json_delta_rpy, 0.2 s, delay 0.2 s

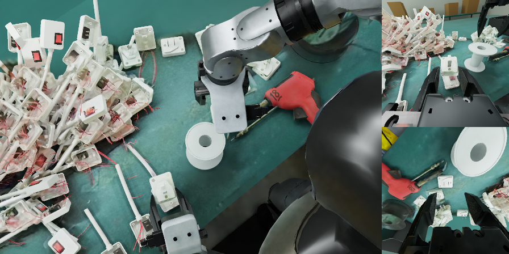R 266 -52 81, 0 -1 -100, 50 86 -1, 53. L 193 121 67, 91 -32 -27, -35 -93 -7, 34. Camera 63 165 770, 27 -20 -94, -62 -78 -1

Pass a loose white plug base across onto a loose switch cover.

{"right": {"position": {"x": 0.1, "y": -0.9, "z": -2.0}}, "left": {"position": {"x": 0.2, "y": -0.2, "z": -2.0}, "rotation": {"roll": -0.5, "pitch": 0.4, "yaw": 2.2}, "grip": 0.30}}
